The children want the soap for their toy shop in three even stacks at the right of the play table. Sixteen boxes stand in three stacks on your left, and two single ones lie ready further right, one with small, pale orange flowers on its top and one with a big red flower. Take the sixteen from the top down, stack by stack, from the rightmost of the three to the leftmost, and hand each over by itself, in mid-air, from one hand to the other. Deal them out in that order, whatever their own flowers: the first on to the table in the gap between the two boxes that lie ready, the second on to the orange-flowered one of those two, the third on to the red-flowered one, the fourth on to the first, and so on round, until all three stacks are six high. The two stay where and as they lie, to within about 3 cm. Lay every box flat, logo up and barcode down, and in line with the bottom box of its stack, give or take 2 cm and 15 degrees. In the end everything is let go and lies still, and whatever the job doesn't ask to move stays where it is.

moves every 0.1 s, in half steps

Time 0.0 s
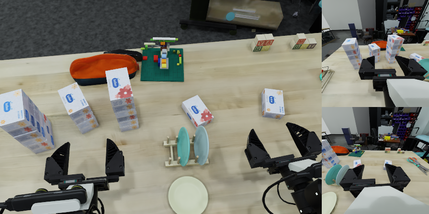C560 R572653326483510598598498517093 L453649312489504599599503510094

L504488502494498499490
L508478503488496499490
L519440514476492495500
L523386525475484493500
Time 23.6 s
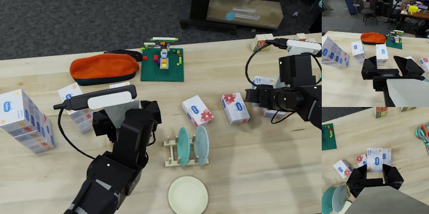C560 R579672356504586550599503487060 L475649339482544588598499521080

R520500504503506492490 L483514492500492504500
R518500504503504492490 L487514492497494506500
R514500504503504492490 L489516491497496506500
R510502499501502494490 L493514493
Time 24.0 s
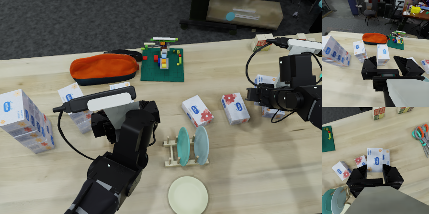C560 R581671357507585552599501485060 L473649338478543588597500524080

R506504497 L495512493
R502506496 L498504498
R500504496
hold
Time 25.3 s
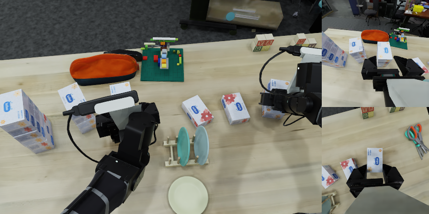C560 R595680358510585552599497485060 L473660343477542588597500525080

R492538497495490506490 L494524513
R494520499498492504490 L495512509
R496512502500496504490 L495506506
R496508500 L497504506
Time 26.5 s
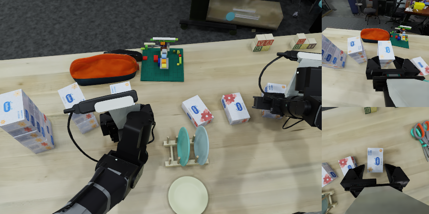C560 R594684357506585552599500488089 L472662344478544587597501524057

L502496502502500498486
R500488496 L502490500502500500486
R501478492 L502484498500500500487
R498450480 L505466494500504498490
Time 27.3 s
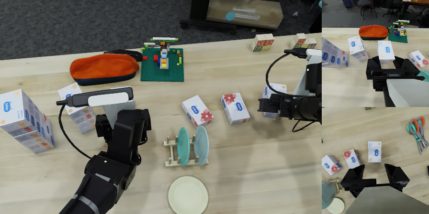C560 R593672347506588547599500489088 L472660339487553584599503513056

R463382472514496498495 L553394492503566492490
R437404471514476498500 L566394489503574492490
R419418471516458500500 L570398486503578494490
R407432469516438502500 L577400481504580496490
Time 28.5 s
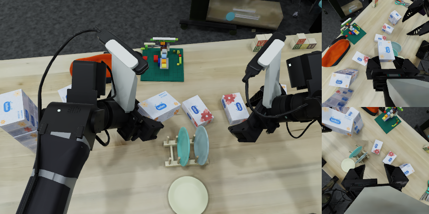C560 R547651330453583530558503582085 L495640328557572539562493422056

R379468468511400511500 L582448485514580502490
R394466476513402514500 L578454487514580502490
R408466479512404515500 L571460492516578502490
R431468486514420516500 L557462498518566498490
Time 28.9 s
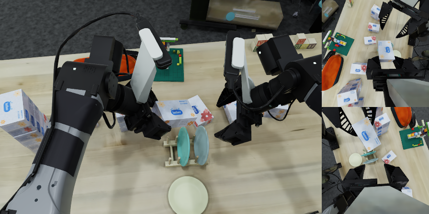C560 R532649326442582502514507599085 L504639325563576513531491405056

R447470492516434516500 L546466501521554496490
R467474492515458514500 L532466500519536494490
R476478495511474511500 L528468497515522492490
R485482492507486509500 L525468495511514489490
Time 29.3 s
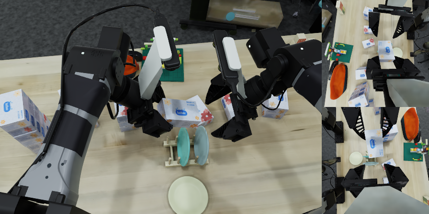C560 R528648326439579494493502600085 L506638326564577507516496401058

R487484494503492506500 L525470495507510489490
R489486493502494504500 L525472495505508491490
R489488495502496504500 L523472495505508491490
R491490495 L519476494503506492490
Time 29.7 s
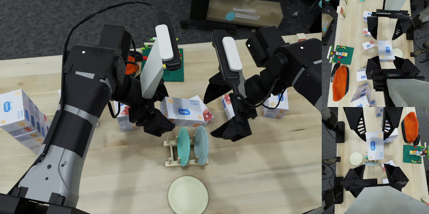C560 R527646325438578494491501600085 L508636326566575507513498401058

R494494495 L513486495501502494490
R498496498 L506494499
L502498498
hold
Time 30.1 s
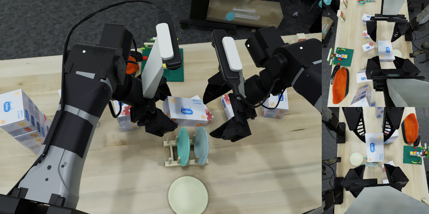C560 R527646325437578493490501600085 L509635326567574507512498401058

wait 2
R490492501502498500500
R480486500
R464482498502496500500
R454482497
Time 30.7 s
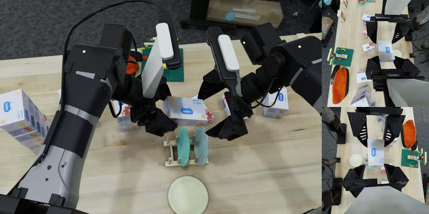C560 R522642324436577493486497599085 L509635326567574507512498401058

R456488499
R462494500492506497500
R477502503493508495500
R485506506494508495500
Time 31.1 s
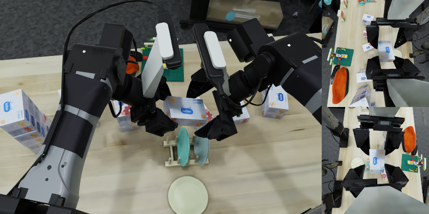C560 R515639322436576491484498599085 L509635326567574507512498401058

R495510509496508496493
R501512512496506496493
R503512512496506496491
R503510510496506496494
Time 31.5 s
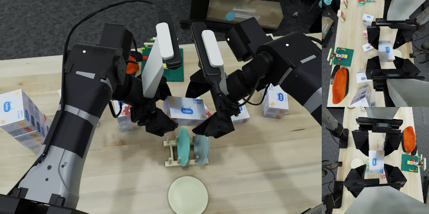C560 R515639323436576492485498599074 L509635326567574507512498401058

R503510506496506496467
R503510506496504496469
R502508500494502497483
R502508500496502498485
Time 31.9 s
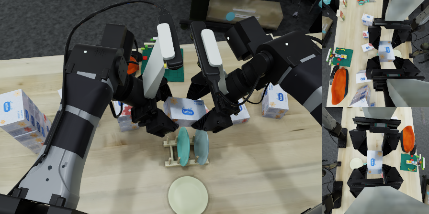C560 R515639324436577493486497599057 L510635325567574506512497401058

R502508500496504498486 L498500502502500500524
R502506500496504498486 L500498500502502500524
R502506498 L498500498500502500515
L498502498
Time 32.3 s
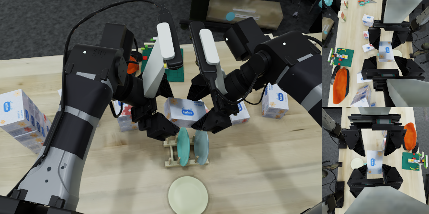C560 R515640324437577492488500599057 L510634326568573507512499401080

R508502499 L492498497
R516504502 L484496496
R535512508502500500490 L464492500500496500500
R551520514502504498490 L445488504504490498500
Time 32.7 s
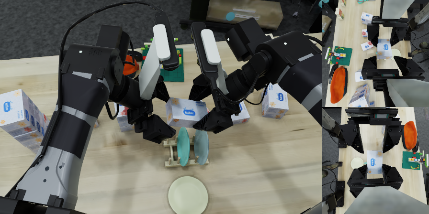C560 R517642325438578492490502599057 L506634324567574506513497401080

R562528525503518494490 L434496511506468497500
R561528529505530491490 L433508508505450494500
R556526535508542487490 L435526507497432494500
R556522539506552483490 L435540509489420493500
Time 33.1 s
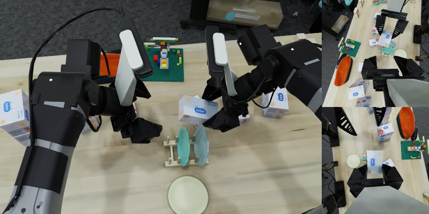C560 R526649330442581501505502600057 L496634327566569530536507407080

R552526542502560482490 L434554513485412492500
R551534546498564480490 L431564518481408492500
R551540548494566479490 L431570522481404492500
R551542550494566479490 L428574528481400492500
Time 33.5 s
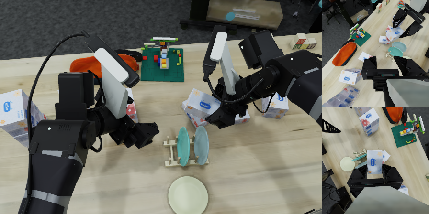C560 R531656338453587515534502594057 L488641330551565556570505429080

R546544552494566481490 L430578530483398492500
R544550551492568481490 L432578531487398494500
R545558549488568481490 L432576532489398495500
R543564545486568480490 L427572536492394497500
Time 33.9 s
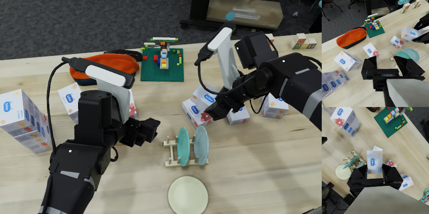C560 R537663346467591524563502578057 L482650334527565571594500465080

R540558537486566480490 L431562536496394500500
R536546534488566483490 L434558533498392502500
R531526530494554485490 L437550525498406504500
R525508529499544488490 L439536519502422504500
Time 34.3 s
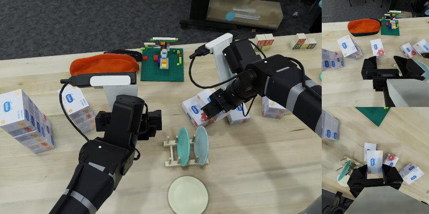C560 R541672348481596521581503559057 L479658337500567574600499501080

R517490528505528493490 L450512514506444505500
R509482525509516495490 L462500512506464505500
R508482521509508495490 L475496511506476505500
R506484519509504495490 L481496512503484506500
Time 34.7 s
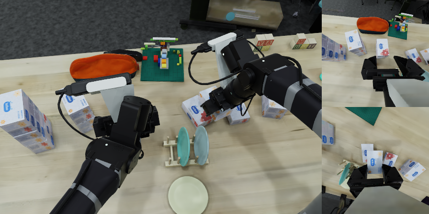C560 R543673349485596521587503549057 L474659337486566574598498520080

R504484519509502495490 L485498510501488506500
R504484519508500497490 L489498511501490506500
R504486517508500497490 L491494511502492504500
R503492510 L495490509504494502500
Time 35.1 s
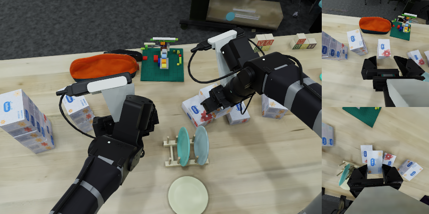C560 R543672350486596524588501548057 L473660338481566573597500524080

R503494506 L497490506
R499494506 L500496502
R498494504
R498494504
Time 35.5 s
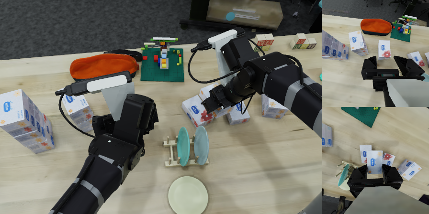C560 R543672351487596524588499548057 L472659338480565573597501526080

R498496502
R498496502
hold
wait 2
R480500498 L501512508
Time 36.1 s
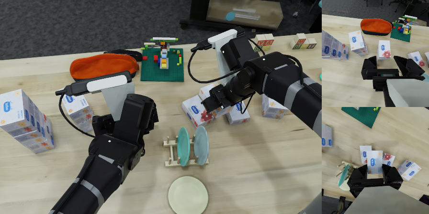C560 R543672351487596525588499548057 L472659339480565573597501526080

R464504496 L502524516498504500500
R442520493500498502490 L499544524
R435540491 L497562526496504502500
R455558491494504499490 L490568521494504503500
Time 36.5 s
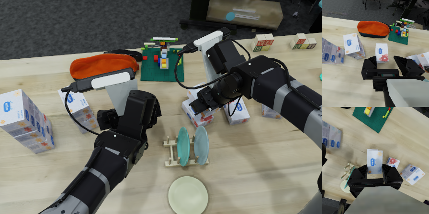C560 R532672351484595528585499553057 L475662345482562576597498525080

R477570489492508497490 L483576508489504505500
R501564488490508497490 L483568494487504505500
R516564482487510494490 L485556488487504505500
R519556476487508492490 L486552482488504503500
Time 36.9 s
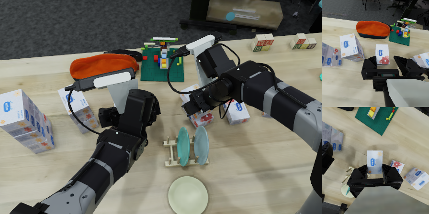C560 R529676352483594529585500552057 L474665349481561577597498525080

R518548480489508495490 L488552481486502502500
R516542480489506495490 L488550479486502502500
R516540480489506495490 L488548479486502502500
R516540480489506495490 L490544479488504503500
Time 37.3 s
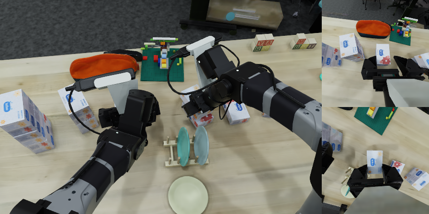C560 R529677352483594529586500552057 L474667348481562576597499525080

R516540480489506495490 L490540479488504503500
R514534483491504495490 L492530483492502501500
R509522489494504497490 L493514491
R507508495498502498534 L494506495498500502462
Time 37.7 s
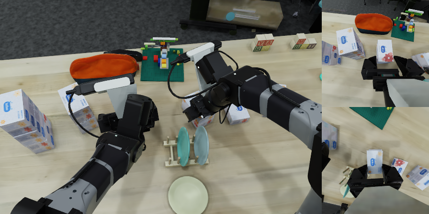C560 R531682350485596525587500550062 L473671346482565573597500524070

R504500500500500500534 L496498500500500502462
R502500500500500500521 L498498500500500502483
L498498500500500500489
R500492498 L498488498500500500489
R500484500 L500480496500500500489
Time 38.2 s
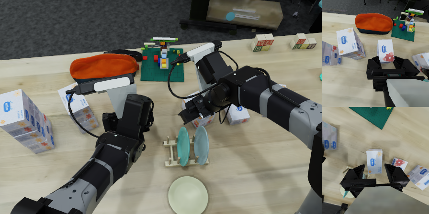C560 R531682350486596525587500550089 L473671346482566573597501523054

R500460500 L505452493500508500490
R498438500 L509424491502516500490
R491406511506500503500 L521402488502540498490
R488386519509500505500 L535380494507560495490
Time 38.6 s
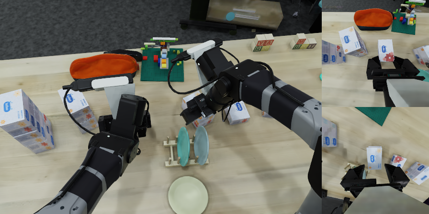C560 R532677347489597520587500550089 L472669340487573568599505513054

R491382507513492508495 L551362496513576491490
R495386493515486510495 L565354495515586490490
R501388474520464514500 L578362487515592492490
R500384466524444519500 L585368479515596492490
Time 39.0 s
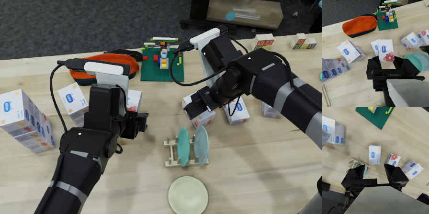C560 R533663346485596524583499556085 L476656335515576563597500477054

R502392450524426523500 L593374474517598492490
R511412437520418522500 L596374473519598490490
R508430428516412522500 L602384473519598490490
R503432424513408526500 L603400476517596492490
